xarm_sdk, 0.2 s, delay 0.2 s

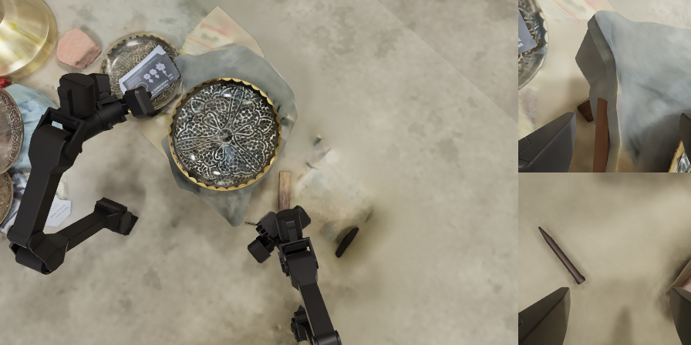R 198 -97 63, 25 46 -85, 91 -40 5, 50. L 299 316 332, 77 -7 -63, 36 -78 52, 52. Camera 113 -98 1113, 19 10 -98, 46 -89 0
right.set_servo_cartesian([197.6, -97.3, 63.1, 177.0, -31.5, 67.9])
right.set_gripper_position(493)
left.set_servo_cartesian([298.7, 316.1, 332.1, 140.6, -35.2, 49.9])
left.set_gripper_position(513)

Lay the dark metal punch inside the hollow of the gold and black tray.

right.set_servo_cartesian([170.1, -73.1, 40.1, 172.4, -34.8, 90.1])
right.set_gripper_position(510)
left.set_servo_cartesian([298.7, 315.8, 331.9, 140.7, -35.2, 49.9])
left.set_gripper_position(524)
